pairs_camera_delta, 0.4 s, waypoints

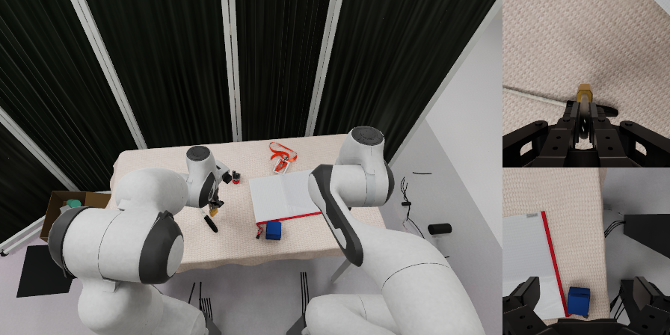R 265 108 943, 2 55 84, 0 84 -55, 85. L -150 140 1152, 2 56 83, 75 55 -38, 8. Camera 1156, 0 -56 -83

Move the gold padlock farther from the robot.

L: position x=+0 y=-4 z=-3 rotation rx=-0.3 ry=-0.6 rz=+0.5 grip=-8
